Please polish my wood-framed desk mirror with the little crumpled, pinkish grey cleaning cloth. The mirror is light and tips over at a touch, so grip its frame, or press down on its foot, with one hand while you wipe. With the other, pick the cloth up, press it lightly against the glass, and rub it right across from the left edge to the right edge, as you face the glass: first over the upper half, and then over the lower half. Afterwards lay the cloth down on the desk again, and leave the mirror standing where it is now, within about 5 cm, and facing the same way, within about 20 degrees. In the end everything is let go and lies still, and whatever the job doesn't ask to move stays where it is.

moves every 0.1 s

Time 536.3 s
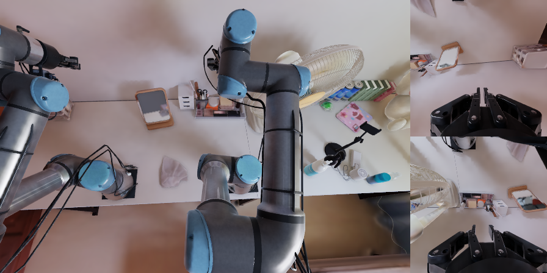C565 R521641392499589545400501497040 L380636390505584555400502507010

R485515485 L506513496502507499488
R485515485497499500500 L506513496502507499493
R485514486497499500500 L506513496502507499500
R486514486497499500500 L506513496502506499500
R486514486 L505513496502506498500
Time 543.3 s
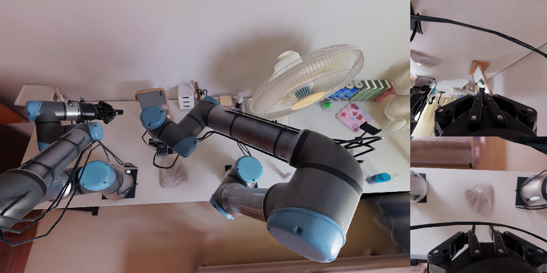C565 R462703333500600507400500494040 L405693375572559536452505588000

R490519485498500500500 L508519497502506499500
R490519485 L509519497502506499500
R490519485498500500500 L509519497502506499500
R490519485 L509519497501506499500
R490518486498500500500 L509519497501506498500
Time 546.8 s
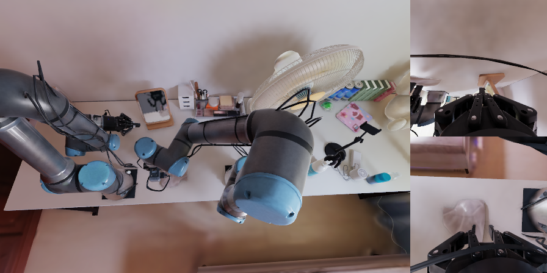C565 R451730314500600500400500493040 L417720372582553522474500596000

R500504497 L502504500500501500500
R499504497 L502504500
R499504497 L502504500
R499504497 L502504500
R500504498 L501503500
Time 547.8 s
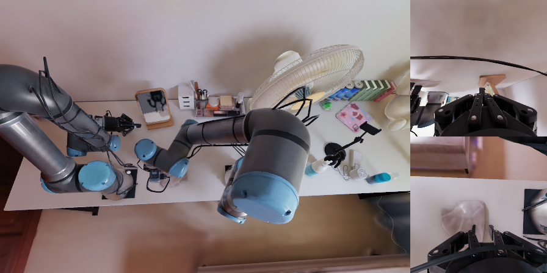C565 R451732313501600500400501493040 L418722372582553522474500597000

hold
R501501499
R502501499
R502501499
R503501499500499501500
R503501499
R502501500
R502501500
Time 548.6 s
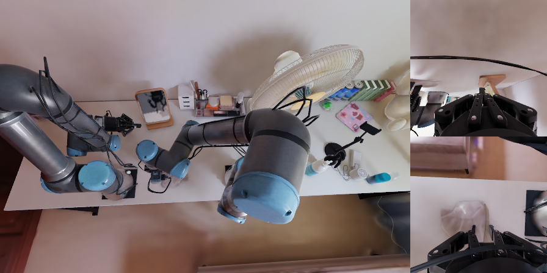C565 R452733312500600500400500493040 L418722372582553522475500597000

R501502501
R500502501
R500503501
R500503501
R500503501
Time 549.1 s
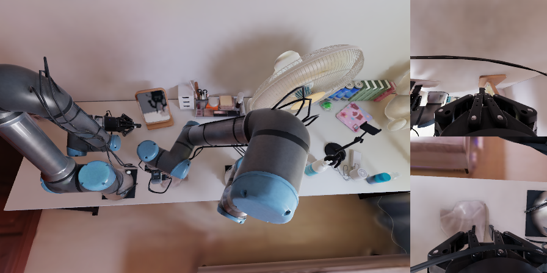C565 R452733312500600500400500492040 L418722372582553522475500597000

R500500500
R500500500
R500499500
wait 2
R500501500
hold
R500502500
R500502500
R500502500
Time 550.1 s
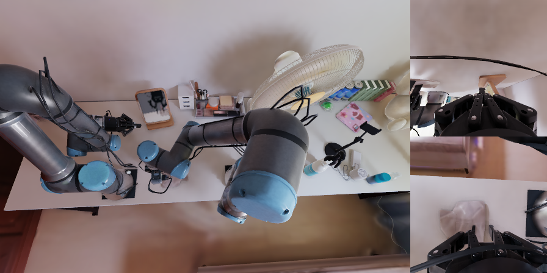C565 R452734312500600500400500492040 L418722372582553522475500597000

hold
hold
hold
hold
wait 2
R501500500500500500460
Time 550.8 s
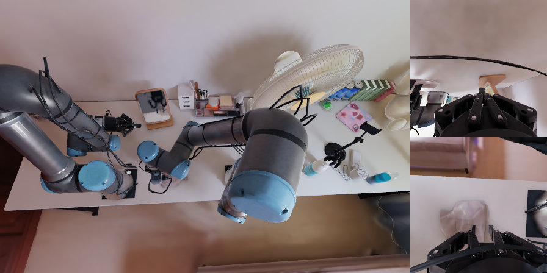C565 R452734312500600500400500492040 L418722372582553522475500597000

R501500500500500500460
R501500500500500500460
hold
R500500500500500500473
R500500501500500500486
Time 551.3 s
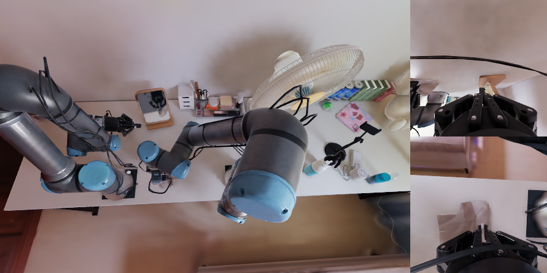C565 R452734312499600500400499492010 L418722372582553522475500597000

R500500501500500500490
R500500501500500500490
R500500501500500500490
hold
hold
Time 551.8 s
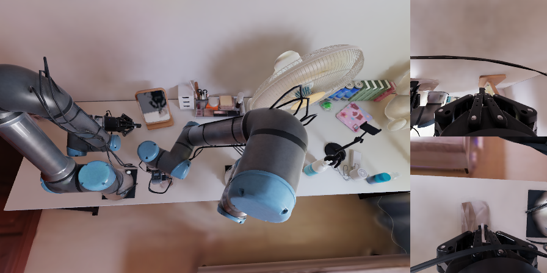C565 R452734312499600500400500492010 L418722372582553522475500597000

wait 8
R499493506502501500490
R499487512504501500490
R498473525509502499490
R496461537514503499490
R495450548519504499490
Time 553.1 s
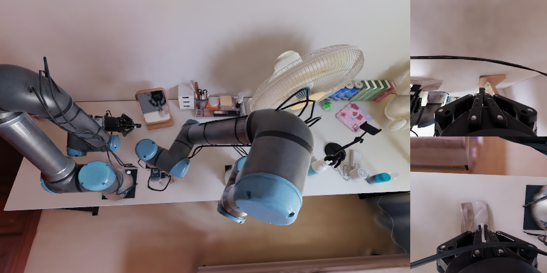C565 R451729317500600506400501494010 L418722372582553522475500597000

R494442555522505499490
R494438560525506499490
R494436562527507499490
R494436563529507499490
R494436563531508499490
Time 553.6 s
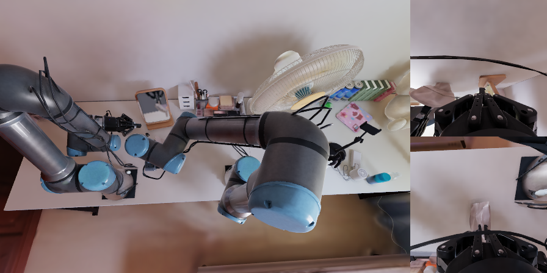C565 R450712335503595531400503500010 L418722372582553522475500597000

R494439561532508499490
R494442559533508499490
R495446556533508499490
R495450553533508499490
R495453550534508499490
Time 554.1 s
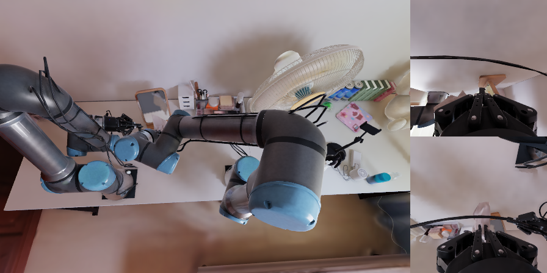C565 R449696353509579561401503510009 L418722372582553522475500597000

R495456548534508499490
R495461542530507499490
R496466536526506499490
R497476525518504499490
R498484516512503500490
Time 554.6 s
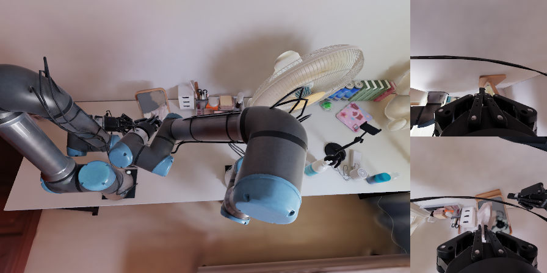C565 R448685365515558580402501517009 L418722372582553522475500597000

R498491508507501500490
R499495504504501500490
R499497502
R499498501
hold
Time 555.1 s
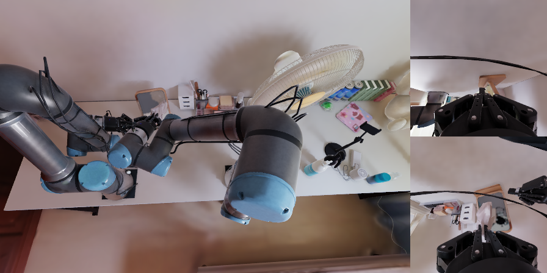C565 R448683366516554583402500519009 L418722372582553522475500597000

hold
hold
hold
hold
hold
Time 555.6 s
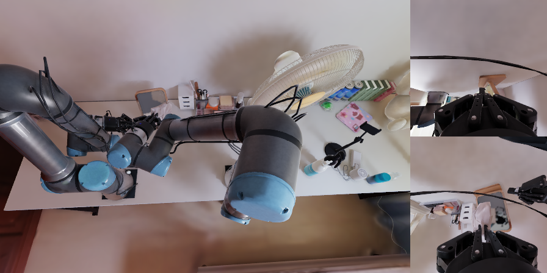C565 R447683366516554583402500519009 L418722372582553522475500597000

hold
hold
hold
hold
hold
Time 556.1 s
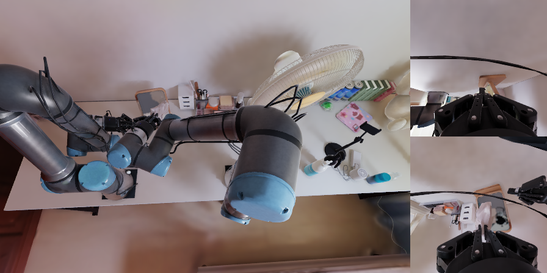C565 R447683366516554583402500519009 L418722372582553522475500597000

hold
hold
hold
hold
hold
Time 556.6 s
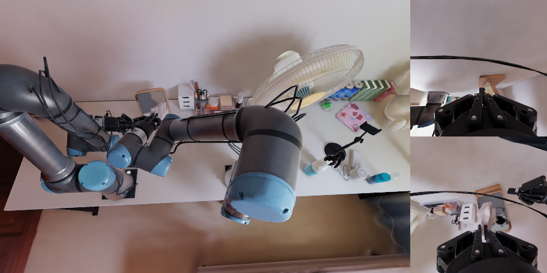C565 R447683366516554583402500519009 L418722372582553522475500597000

hold
hold
hold
hold
hold
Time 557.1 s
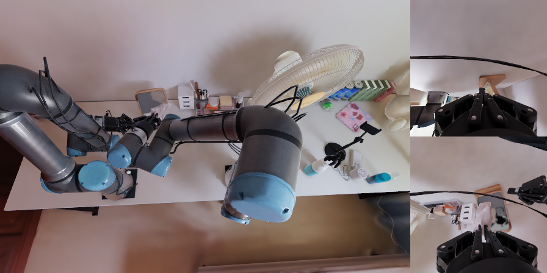C565 R447683366516554583402500519009 L418722372582553522475500597000

hold
hold
hold
hold
hold
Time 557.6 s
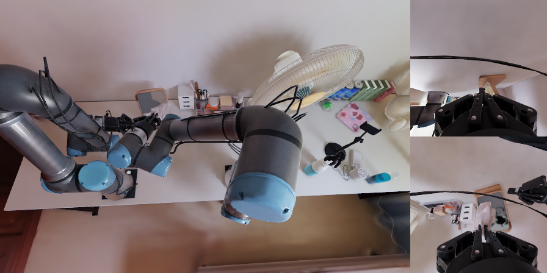C565 R447683366516554583402500519009 L418722372582553522475500597000

hold
hold
hold
hold
hold
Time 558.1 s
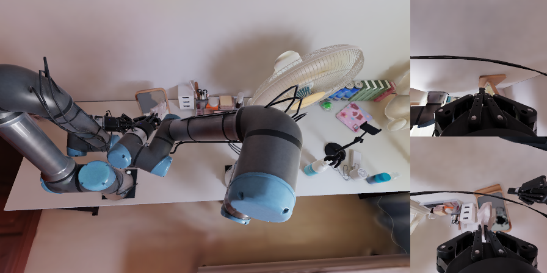C565 R447683366516554583402500519009 L418722372582553522475500597000

hold
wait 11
L505503502
L510506503
L515508505
L518510506500499499500
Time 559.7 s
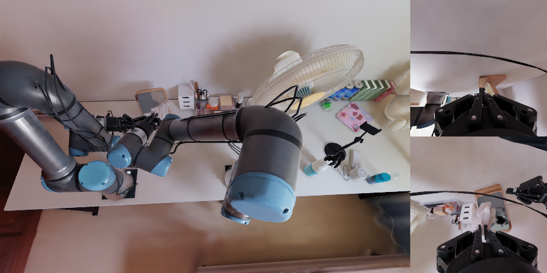C565 R447683366516554583402500519009 L420723373582553522474500597000

L519510506
L516509505
L515509505
L513509505
L513510505
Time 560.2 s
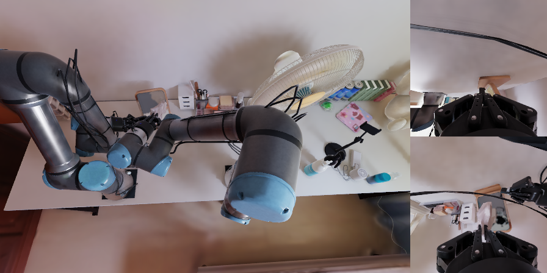C565 R447683366516554583402500519009 L425726374582553522474500596000

L512510506
L511510505
L510509505
L508507504
L507507504
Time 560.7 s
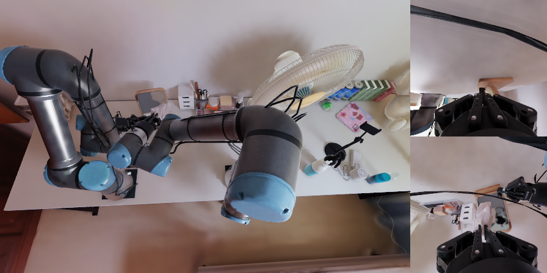C565 R447683366516554583402500519009 L428728375582553522474500596000

L506507503
L505507503
L505507503
L504506502
L503506502
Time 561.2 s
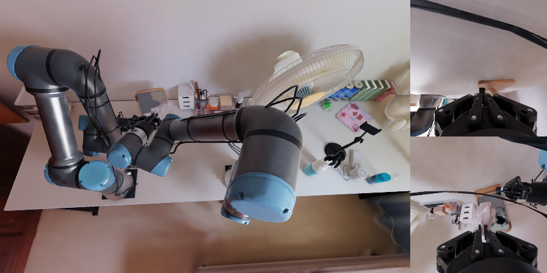C565 R447683366516554583402500519009 L429730376582553522474500596000

L502505501
L501505501
L501505501
L501504501
L501504501
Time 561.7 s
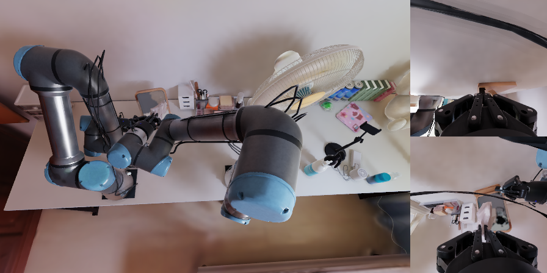C565 R447683366516554583402500519009 L430732376582553522474500596000

L500504501
L500504500
L500505500
L500505500
L500506500
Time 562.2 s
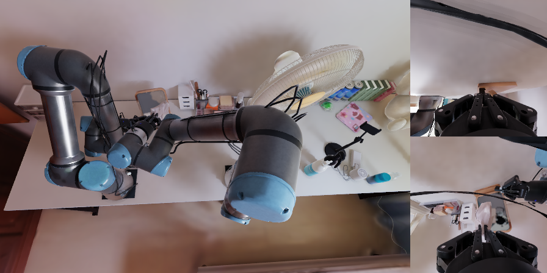C565 R447683366516554583402500519009 L430732376583552523474499597000

L500500500500500500500
hold
L499495500
L499490501
L499489501
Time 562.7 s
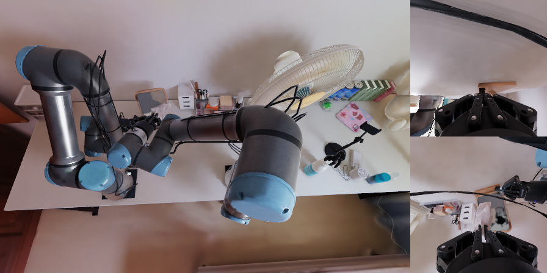C565 R447683366516554583402500519009 L430731376582552523474500597000

L499490501
L500494501
L500496500
hold
hold
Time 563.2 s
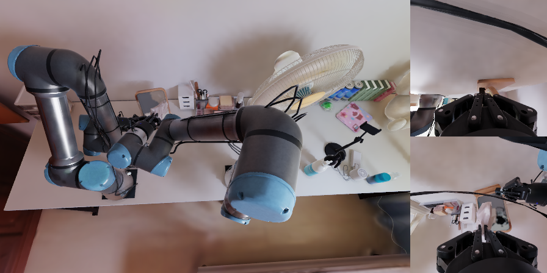C565 R447683366516554583402500519009 L430730376582552523474500597000

hold
hold
hold
hold
hold
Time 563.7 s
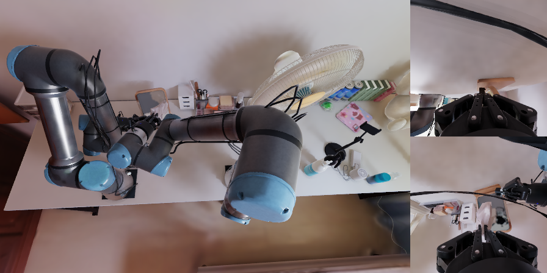C565 R447683366516554583402500519009 L430729376583552523474499597000

hold
hold
hold
hold
hold
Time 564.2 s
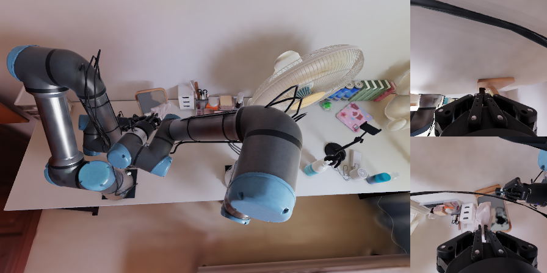C565 R447683366516554583402500519009 L430729376583552523474499597000

hold
hold
hold
hold
hold
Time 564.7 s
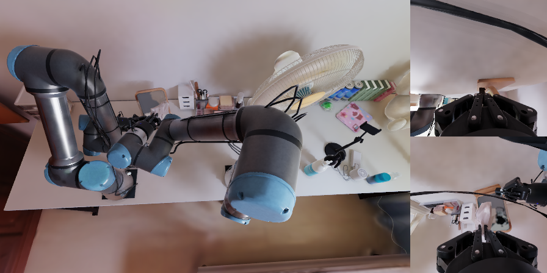C565 R447683366516554583402500519009 L430729376583552523474499597000

hold
hold
hold
hold
hold
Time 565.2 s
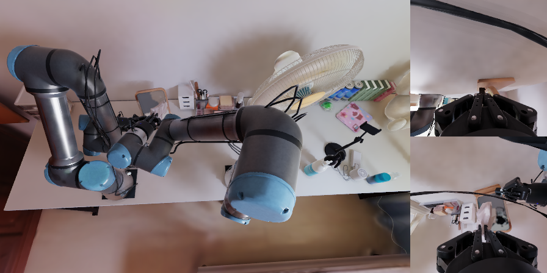C565 R447683366516554583402500519009 L430729376583552523474499597000

hold
hold
hold
hold
hold
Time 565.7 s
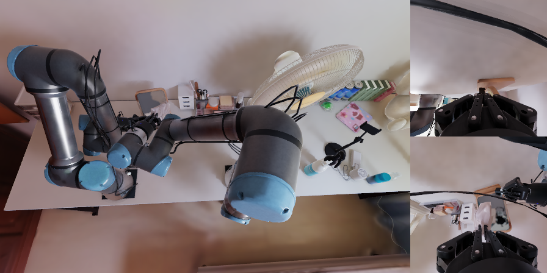C565 R447683366516554583402500519009 L430729376583552523474500597000

hold
hold
hold
hold
hold
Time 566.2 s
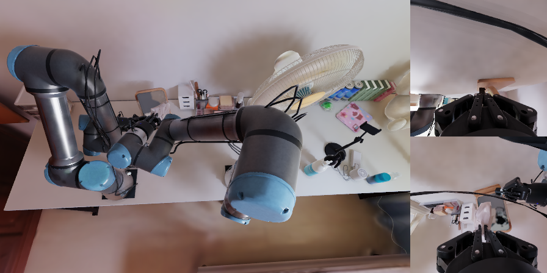C565 R447683366516554583402500519009 L430729376583552523474500597000

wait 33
L500501500
L500502500
L500503500
L500504500
L500504500
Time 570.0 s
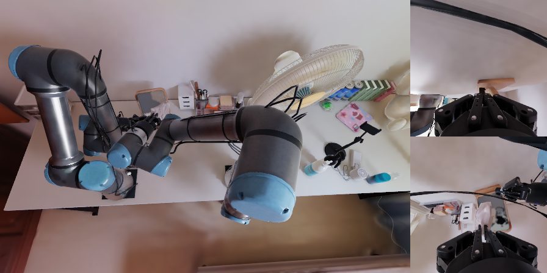C565 R447683366516554583402500519009 L430730376583552523474499597000

L500504500
L500504500
L500504500
L500504500
L500504500
